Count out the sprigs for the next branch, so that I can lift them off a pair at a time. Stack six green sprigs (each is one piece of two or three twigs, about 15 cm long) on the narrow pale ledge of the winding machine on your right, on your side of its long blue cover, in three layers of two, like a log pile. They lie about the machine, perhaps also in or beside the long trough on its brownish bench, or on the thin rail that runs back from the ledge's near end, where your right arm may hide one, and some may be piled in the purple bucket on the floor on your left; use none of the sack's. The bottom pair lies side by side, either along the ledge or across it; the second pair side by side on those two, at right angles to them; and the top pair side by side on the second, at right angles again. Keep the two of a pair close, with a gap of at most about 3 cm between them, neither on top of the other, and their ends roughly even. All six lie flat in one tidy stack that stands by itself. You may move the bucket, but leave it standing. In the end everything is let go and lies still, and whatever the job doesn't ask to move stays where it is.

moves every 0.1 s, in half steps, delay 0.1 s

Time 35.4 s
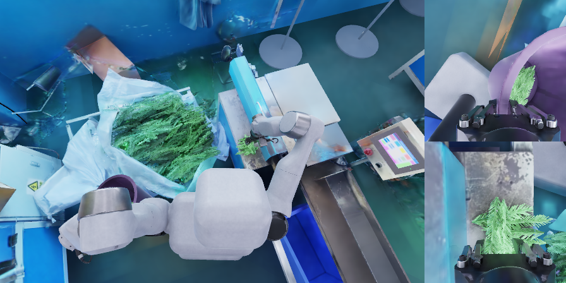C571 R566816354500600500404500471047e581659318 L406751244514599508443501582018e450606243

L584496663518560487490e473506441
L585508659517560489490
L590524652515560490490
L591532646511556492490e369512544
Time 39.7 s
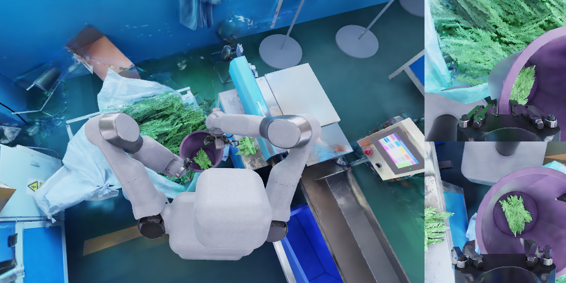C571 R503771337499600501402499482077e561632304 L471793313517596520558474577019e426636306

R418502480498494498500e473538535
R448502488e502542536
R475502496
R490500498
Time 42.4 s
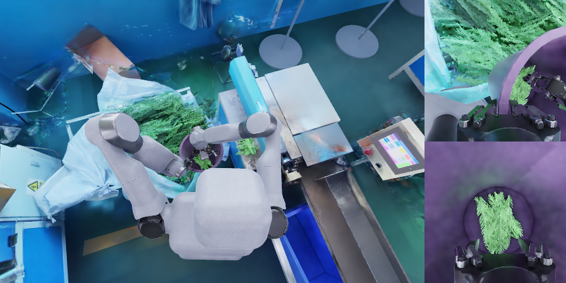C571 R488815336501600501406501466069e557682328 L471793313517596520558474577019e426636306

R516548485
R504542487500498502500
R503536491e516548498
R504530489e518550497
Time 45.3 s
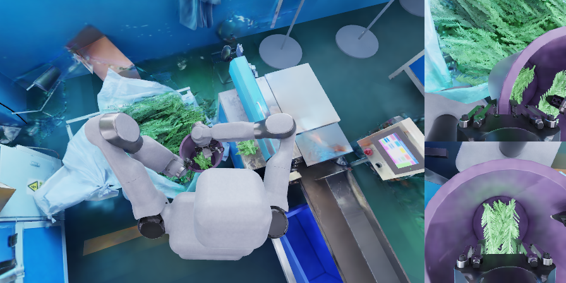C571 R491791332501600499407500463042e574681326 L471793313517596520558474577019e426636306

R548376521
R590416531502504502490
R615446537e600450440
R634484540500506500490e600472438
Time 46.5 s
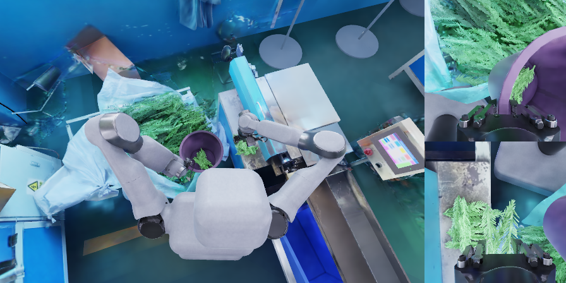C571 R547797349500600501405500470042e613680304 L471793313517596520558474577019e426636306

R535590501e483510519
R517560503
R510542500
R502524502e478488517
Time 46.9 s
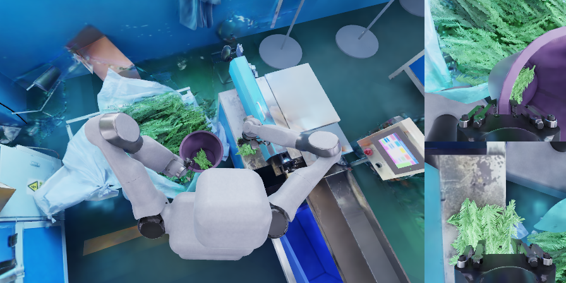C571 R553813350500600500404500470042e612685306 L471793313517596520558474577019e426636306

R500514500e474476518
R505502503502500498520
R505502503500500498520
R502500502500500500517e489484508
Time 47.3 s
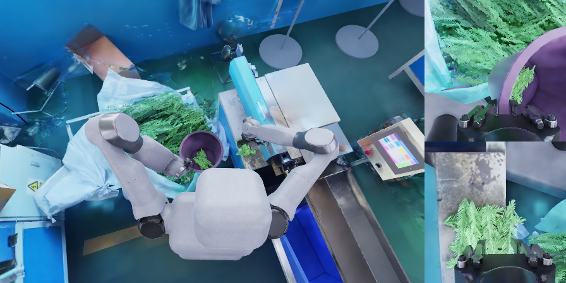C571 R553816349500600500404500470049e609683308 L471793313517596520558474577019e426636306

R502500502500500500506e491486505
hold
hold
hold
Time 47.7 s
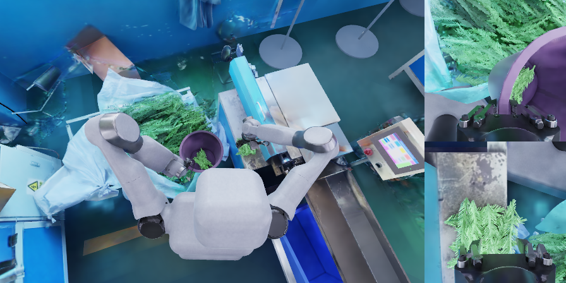C571 R553816350500600500405500470061e608681309 L471793313517596520558474577019e426636306

hold
R500494500
R500486500
R496450501
R492420499e486420490
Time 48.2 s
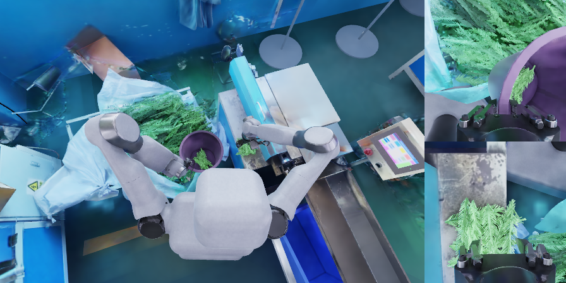C571 R554813349500600499404500471061e608678308 L471793313517596520558474577019e426636306

R460392502504504499510e465394495
R437378498504506499510
R424374495502504502507
R423374500502506502500e449404486
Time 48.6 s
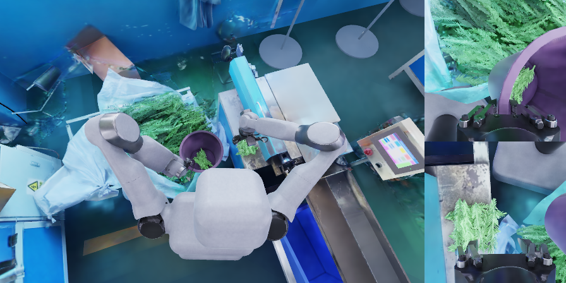C571 R544791348500600500403500475069e602661307 L471793313517596520558474577019e426636306

R404392495e428410495
R393412488502502500500
R374456471
R364488468
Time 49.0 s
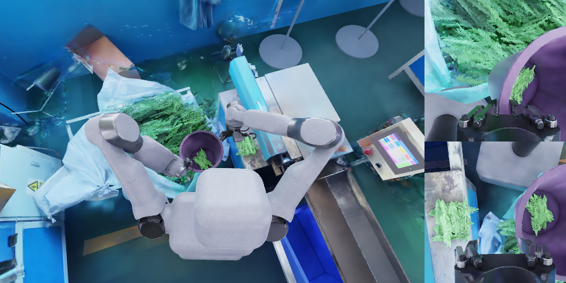C571 R523772345499600500402498479070e588647307 L471793313517596520558474577019e426636306

R364522460
R369540462500500498500
R389572464e414576562
R405594474500500498500e433606565
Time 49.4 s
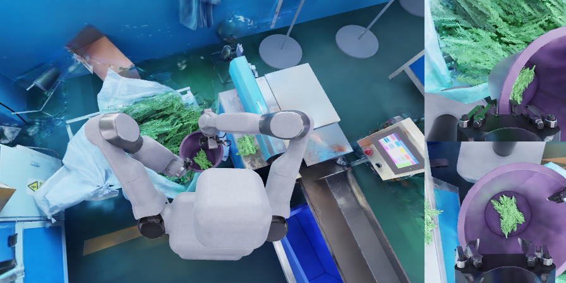C571 R496777338500600501402500479070e566648315 L471793313517596520558474577019e426636306

R447626486
R478640503
R502634512e493624535
R499620506e504626528
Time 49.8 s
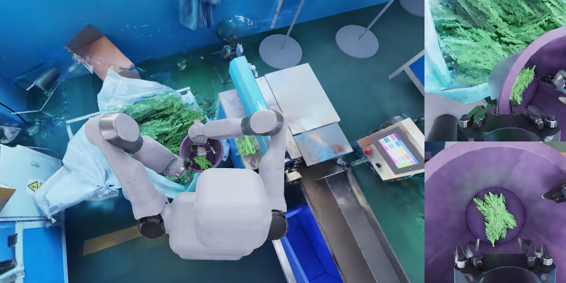C571 R486802337500600500402500478070e556669326 L471793313517596520558474577019e426636306

R494576501
R496538501
R497514507e512532502
R502508502e514526502
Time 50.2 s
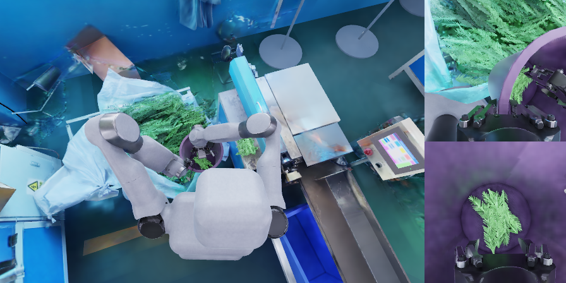C571 R486815338500600500402500479070e557684329 L471793313517596520558474577019e426636306

hold
hold
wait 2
R499508496500498500500
R501516494500496500500
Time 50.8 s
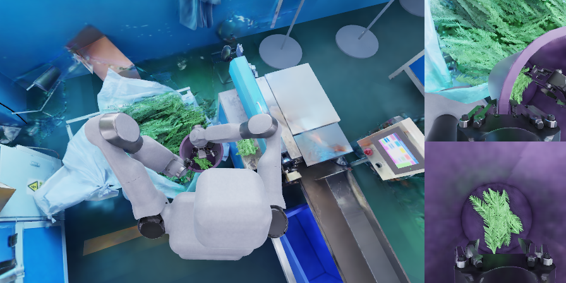C571 R486816338500600500402500479070e558688329 L471793313517596520558474577019e426636306

R504536485500494500500e516552500
R507548481500494500500e520568499
R506550473
R503542481
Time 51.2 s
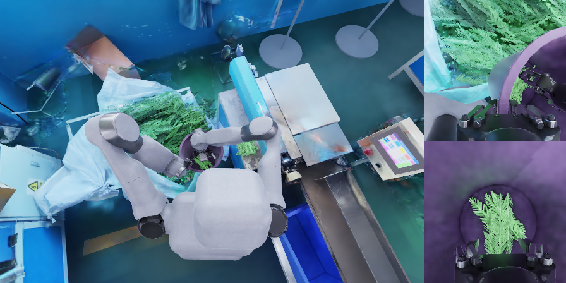C571 R487823335500600500403500475070e561695329 L471793313517596520558474577019e426636306

R504536489
R504530487e506538497
R503518493e510532497
R501512494
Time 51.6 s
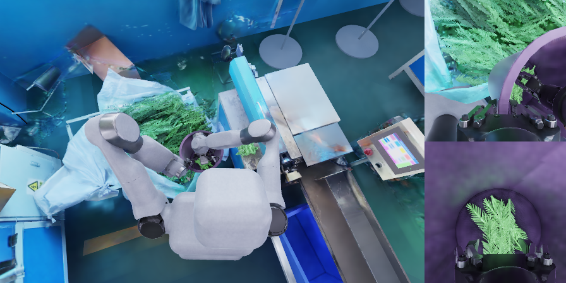C571 R488830333500600500403500475070e561701328 L471793313517596520558474577019e426636306

R500504500500500500460
R500502500500500498460
R500502500500500500460
R500500500500500500460
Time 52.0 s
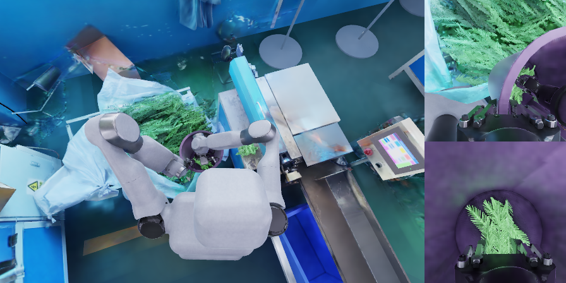C571 R488831332500600500403500475041e561703328 L471793313517596520558474577019e426636306

R502500500500500500461
R502500500500500500461
R500500498500500500461
R500490500
R500480500
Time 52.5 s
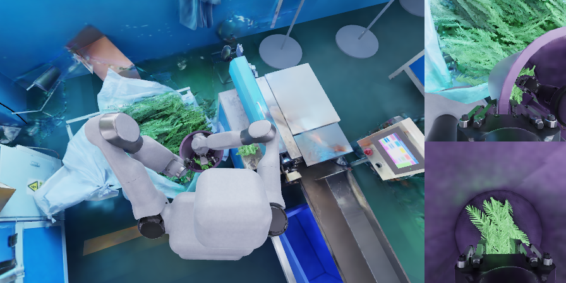C571 R488831332500600500403500475040e562702328 L471793313517596520558474577019e426636306

R500456502
R500438502
R498446502e522480499
R498462500e520494497
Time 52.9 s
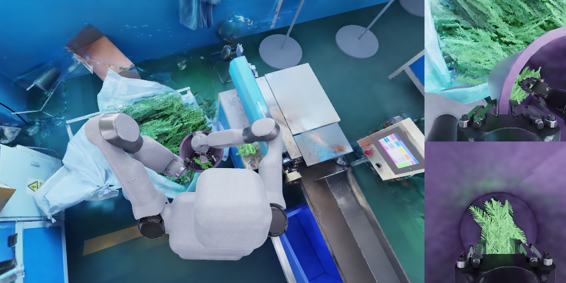C571 R488822332500600500403500475040e564698328 L471793313517596520558474577019e426636306

R499484496
R498494498
hold
hold
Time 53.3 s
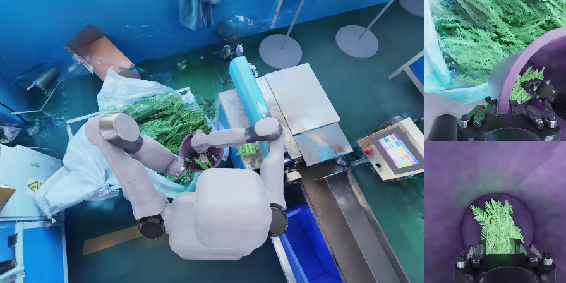C571 R488819332500600500403500475040e566697328 L471793313517596520558474577019e426636306

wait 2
R500482502
R500466502
R498428500
R498398498
R494372503e527438492
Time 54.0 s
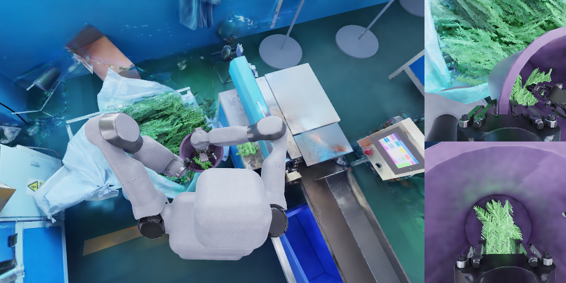C571 R488808332501600499403500476040e568691328 L471793313517596520558474577019e426636306

R496364503e526430488
R509366503502506502490
R523370507502512500490
R571406513500534498490
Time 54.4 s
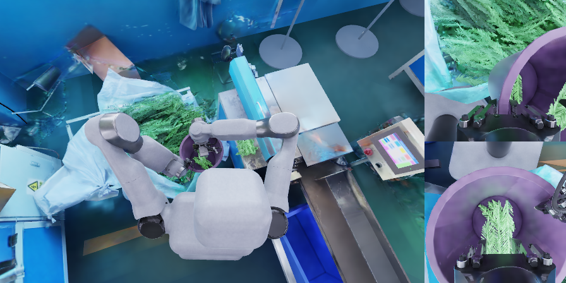C571 R490781332501600499402501479040e575676324 L471793313517596520558474577019e426636306

R605436522500554498490e589422446
R631468520496562499490e597432436
R631478522496562499490
R634506516492564499490
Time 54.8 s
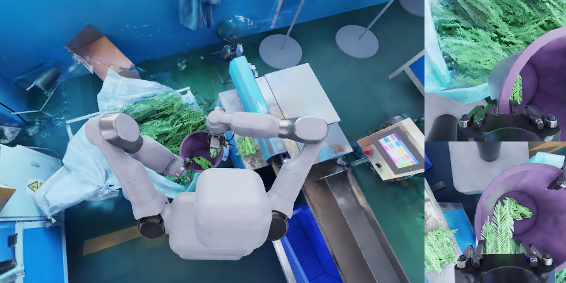C571 R511768336500600497402501518040e592664314 L471793313517596520558474577019e426636306

R628522515490564502490e587498436
R619554512492564503490e574508442
R610574517496562503490
R603592510500562498490
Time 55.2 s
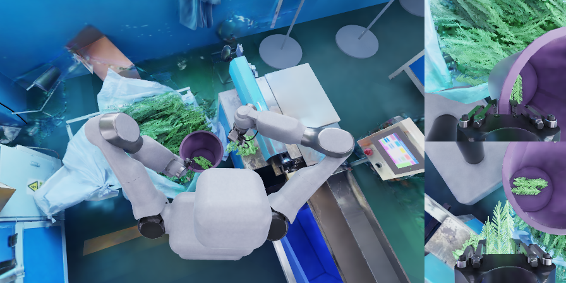C571 R537775340496600493420501560040e611665302 L471793313517596520558474577019e426636306

R597598511505566493490
R592596508505564491490
R592596508504562489490
R564590506503540491490
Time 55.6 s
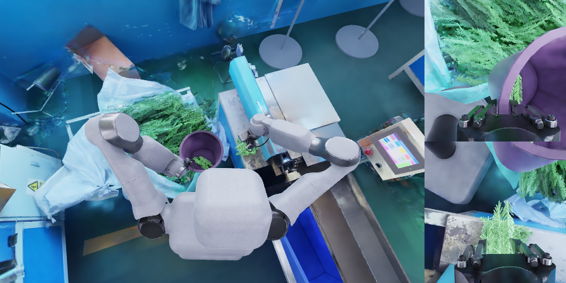C571 R557794344498600498457500590040e620674295 L471793313517596520558474577019e426636306

R532584499501518496490
R512562498500508498490
R507546495e487508518
R502526500e488498514
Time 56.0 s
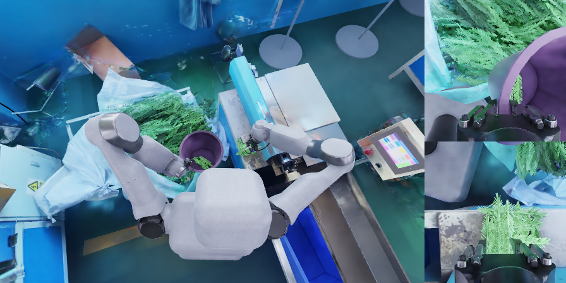C571 R563809344500600500471500596040e620681296 L471793313517596520558474577019e426636306

R504514499
R502506500500500500520
R502506498500500500520
R502504498500500500517
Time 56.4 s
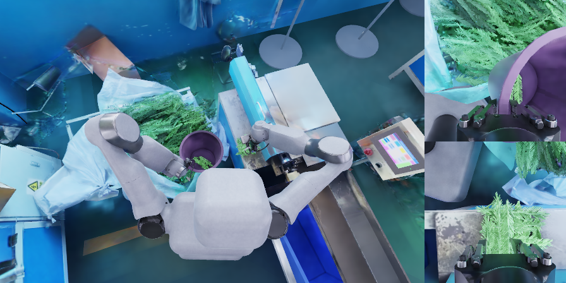C571 R563811345500600500471500596047e619681298 L471793313517596520558474577019e426636306

R501504496500500500506
R501504496
R501504496
hold
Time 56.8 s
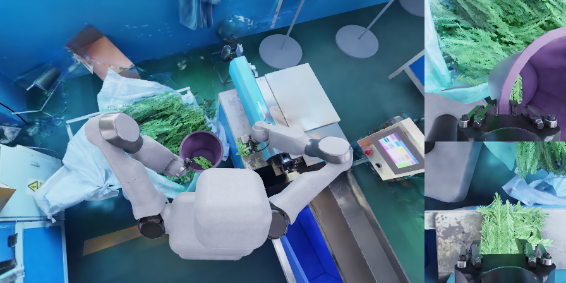C571 R563811344500600500471500596059e619681298 L471793313517596520558474577019e426636306

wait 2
R500494500
R500488500
R498458502
R494434503500502500500
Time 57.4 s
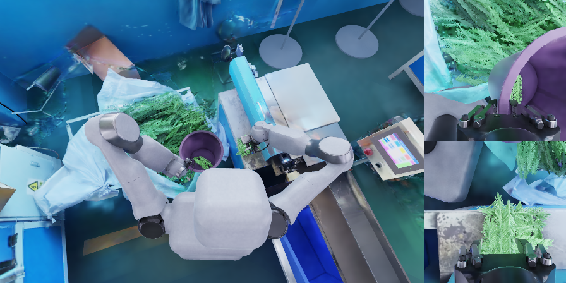C571 R563809344500600499471501596059e620680297 L471793313517596520558474577019e426636306

R461408498499522506512
R430396491498540512512
R422410490500540512508e498464490
R427430489500536512500e472426504
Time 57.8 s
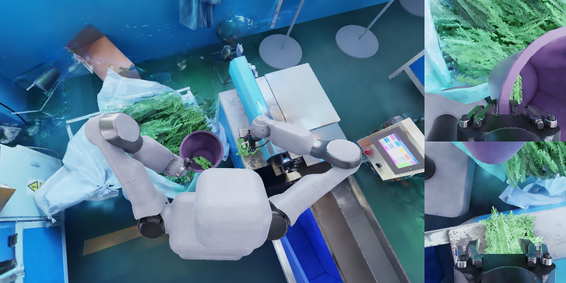C571 R555792342495600498491502600069e621674293 L471793313517596520558474577019e426636306

R442448491500528510500
R459458496499524506500
R452462493499524508500e458426502
R446460494500526510500
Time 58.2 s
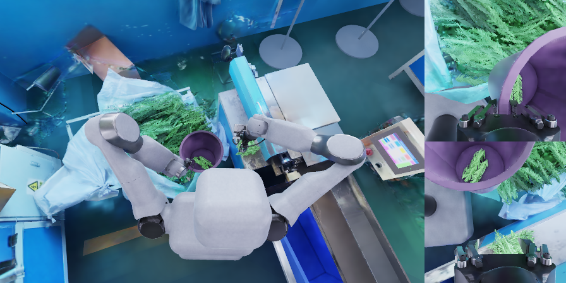C571 R542782340486599498513504599070e615660294 L471793313517596520558474577019e426636306

R438458489500526512500
R431460488500528514500e473456494
R419462486500526516500e476468500
R411468485501524518500
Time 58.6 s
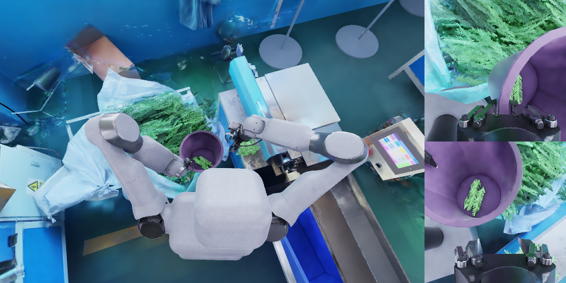C571 R527774337476597502534507594070e608650295 L471793313517596520558474577019e426636306

R396486482504516512500
R387506477505508503500e409468552
R398518471501508494500e371450558
R426524479500514486500
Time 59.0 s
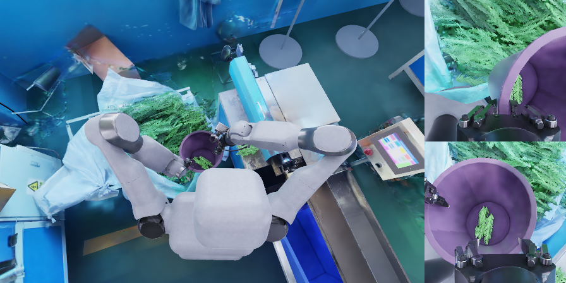C571 R506772334470595507545508589070e596646302 L471793313517596520558474577019e426636306

R432532482498518484500
R432540482498522484500e367490543
R451578485496514488500e393532553
R474614490497506492500
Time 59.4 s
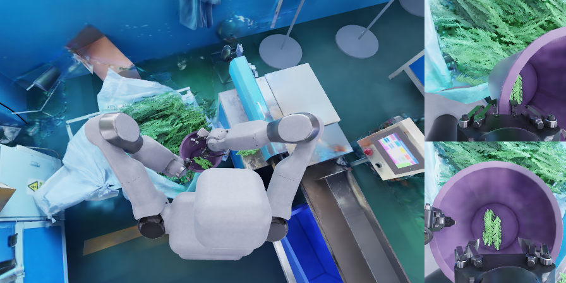C571 R493781329482598508558504581070e571645312 L471793313517596520558474577019e426636306

R492638489493504495500
R496638488493500495500e485634561
R499620492493502495500e505634548
R494602489492502499500
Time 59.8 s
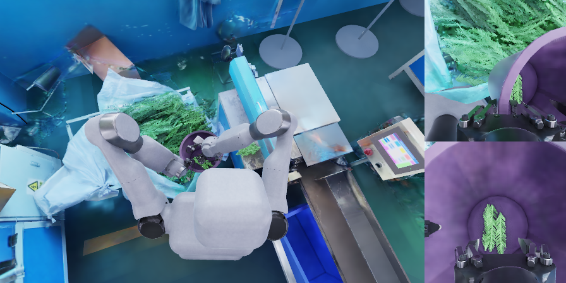C571 R492807327487599505559504580070e562664324 L471793313517596520558474577019e426636306

R492560499
R498534500e513552508
R496512503e519534503
R496504499
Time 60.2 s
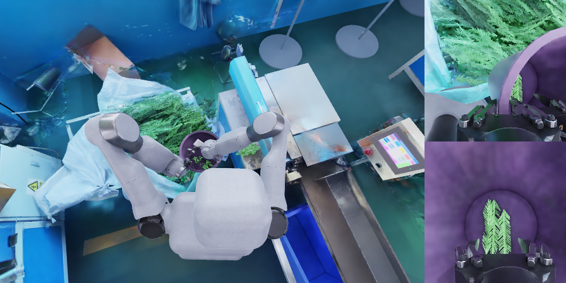C571 R491819326487599503560505580070e563678328 L471793313517596520558474577019e426636306

R494496503
R496498503
R496498503
R496498503
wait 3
R498508500500502498500
R496516499
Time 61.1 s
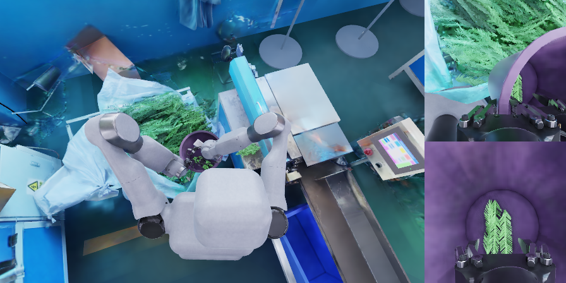C571 R491820326487599503560505580070e564681328 L471793313517596520558474577019e426636306

R493534497e505548505
R492548499e509564505
R493550497
R494542501
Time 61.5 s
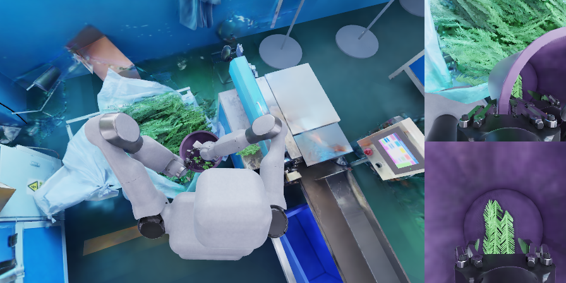C571 R489826326488599503560505580070e563688329 L471793313517596520558474577019e426636306

R496536503
R498530500e506536499
R500520500e510530498
R500512498
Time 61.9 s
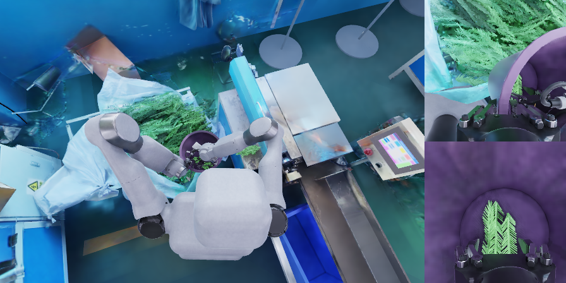C571 R488833327488599503560505580070e562695329 L471793313517596520558474577019e426636306

R498504500500502500460
R500502500500500500460
R500502498500500500460
R500502498498500500460
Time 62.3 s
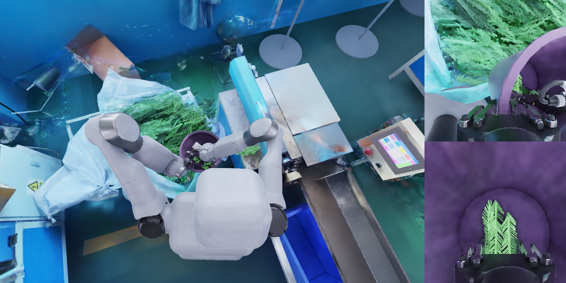C571 R488834327488599503561505579044e563696329 L471793313517596520558474577019e426636306

R500502498498500500460
R500502498500500500460
R500490498
R500480500
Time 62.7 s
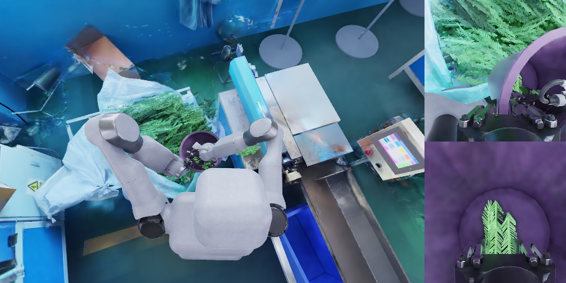C571 R488834327488599503561505579044e563696329 L471793313517596520558474577019e426636306

R501456504
R502438510
R497444509
R499460506
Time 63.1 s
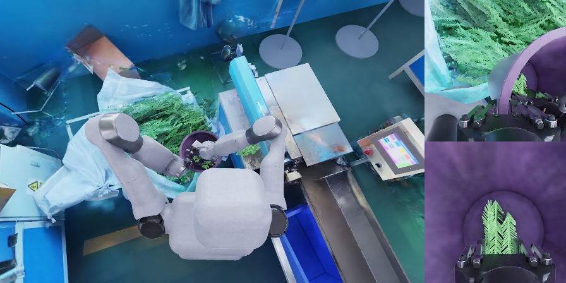C571 R488825327488599503561505579044e565691328 L471793313517596520558474577019e426636306

R500480502
R501490504
hold
hold
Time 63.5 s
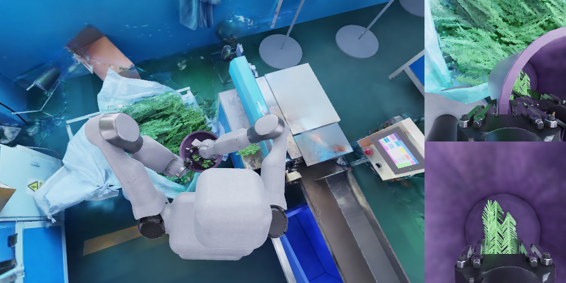C571 R488822328488599503561505579044e566687328 L471793313517596520558474577019e426636306

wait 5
R500484500
R502468502
R503430506
R503400508
R502374512
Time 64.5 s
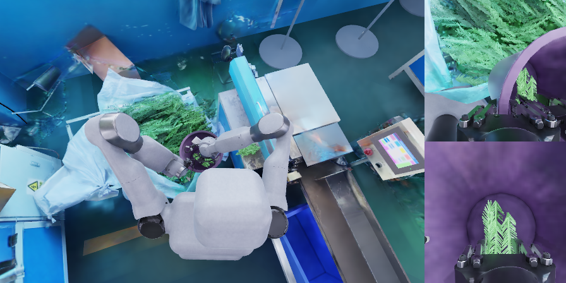C571 R489811328488599502561506579044e568679327 L471793313517596520558474577019e426636306

R503364510
R506360513e519376453
R510362515e500352435
R542390538510492500490
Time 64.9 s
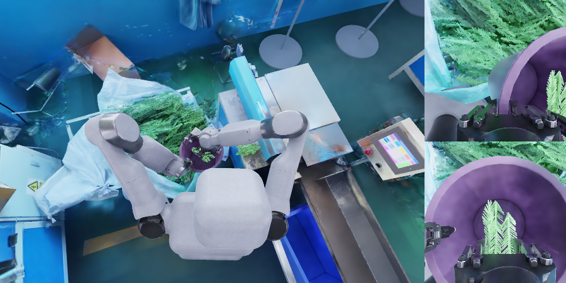C571 R490784330488599501561506579044e573658319 L471793313517596520558474577019e426636306

R569420556514484500490
R593452565514484498490e523416428
R600466572516484498490e548456444
R603490567514486500490
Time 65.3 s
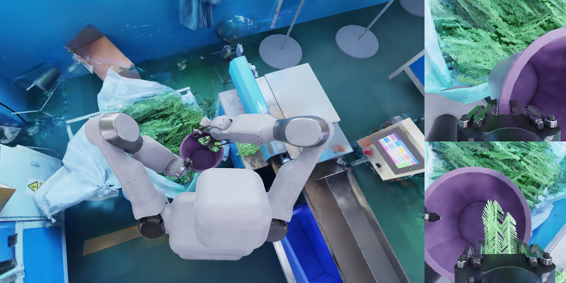C571 R504768341486599510551499586044e577637304 L471793313517596520558474577019e426636306

R601506563512488502490
R601536551507484503490e542508483
R602556545502482502490e517508495
R604572533497474496490
